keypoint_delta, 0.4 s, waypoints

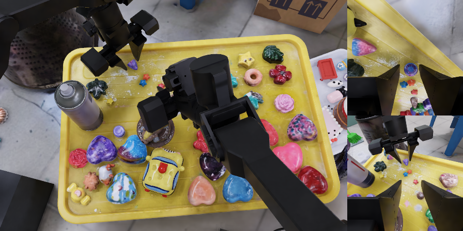R -12 577 254, -50 62 61, 84 16 52, 33. L -106 663 358, 18 97 -16, 74 -3 67, 33. Camera 679, 0 95 32, 100 0 0

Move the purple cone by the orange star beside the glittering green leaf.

R500500500504501502497500498 L492470502493503515499500497
